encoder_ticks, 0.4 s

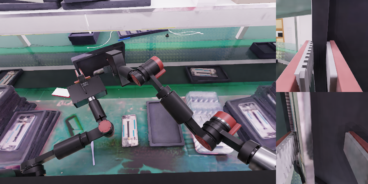R joints 154 -118 -118 -51 0 51 -75, 642 143 223, 80 47 -38, 33 19 92, 42. L joints -104 -90 154 -85 91 94 -87, 578 282 229, 84 49 22, 51 -86 0, 11. Torso joints 485. Base. Head 0 50. Camera 106 1 627, 65 1 -76, -2 -100 -3
3798,709,706,1468,2049,2624,1197,42,863,1019,3805,1081,3079,3118,1055,11,485,0,0,2048,2048,2616

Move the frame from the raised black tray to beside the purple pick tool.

3779,718,694,1459,2049,2615,1201,30,888,1000,3770,1077,3112,3084,1064,4,485,0,0,2048,2048,2616
